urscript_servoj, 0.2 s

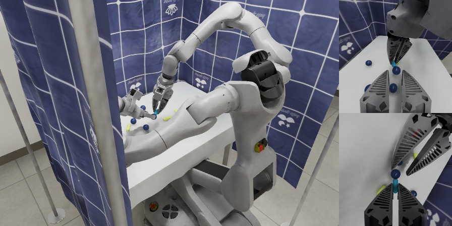R joints 56 -10 -128 -109 58 -38 30, 498 41 81, 27 9 -96, 82 51 28, 16. L joints 42 71 29 -112 -40 30 -60, 479 105 92, 13 -76 -64, -99 -17 0, 46. Camera -465 763 889, 63 -53 -56, -65 -76 0
servoj([0.9851, -0.1793, -2.2274, -1.9050, 1.0181, -0.6658, 0.5251]) # right
rq_move(221) # right
servoj([0.7391, 1.2327, 0.5071, -1.9615, -0.7013, 0.5220, -1.0505]) # left
rq_move(157) # left

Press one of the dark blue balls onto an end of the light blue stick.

servoj([0.9875, -0.1715, -2.2679, -1.8380, 0.8852, -0.4881, 0.6731]) # right
rq_move(255) # right
servoj([0.9139, 1.3689, 0.3994, -1.9827, -0.8344, 0.4219, -0.9475]) # left
rq_move(154) # left
